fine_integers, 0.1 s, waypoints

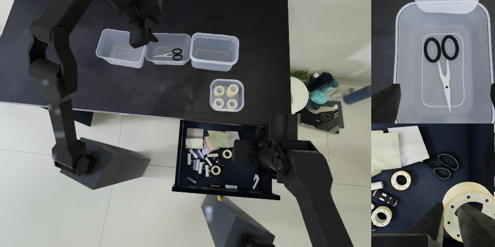R 287 -207 88, 21 -3 -98, 31 -95 9, 8. L 498 267 144, 24 -42 -88, -91 -41 -6, 63. Camera 148 -13 675, 20 10 -98, 44 -90 0
28670,-20722,8766,30230,4916,3160,833,49791,26723,14406,23748,-15679,6495,6310

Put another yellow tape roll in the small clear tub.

39234,-7170,9019,30970,6129,4239,0,49802,26789,14404,23763,-15701,6481,6328
